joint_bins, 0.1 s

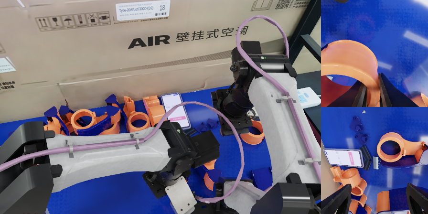R joints -14 61 60 -77 -7 79, 188 -255 202, 23 7 -97, -97 5 -23, 66. L joints -78 103 75 -64 -7 78, 86 -75 108, 11 6 -99, -41 91 1, 13. Camera -123 -21 733, 59 -13 -80, -21 -98 0

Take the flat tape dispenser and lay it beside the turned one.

142 128 140 121 136 116 189 128 125 129 133 104 138 0
